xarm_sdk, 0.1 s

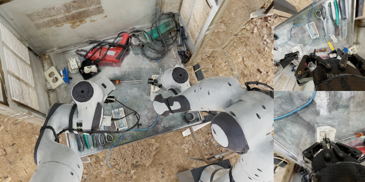R 539 -168 30, 25 15 -96, 34 91 23, 15. L 484 122 203, 17 -6 -98, 34 94 0, 88. Camera 178 42 1255, 28 -8 -96, -27 -96 0
right.set_servo_cartesian([539.1, -167.7, 30.1, 166.6, 10.2, 157.3])
right.set_gripper_position(143)
left.set_servo_cartesian([484.4, 121.8, 202.6, -179.8, 10.3, 159.9])
left.set_gripper_position(847)

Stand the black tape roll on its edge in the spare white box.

right.set_servo_cartesian([532.4, -170.2, 60.8, 167.7, 8.7, 159.2])
right.set_gripper_position(139)
left.set_servo_cartesian([484.3, 121.9, 202.7, -179.9, 10.2, 160.0])
left.set_gripper_position(850)
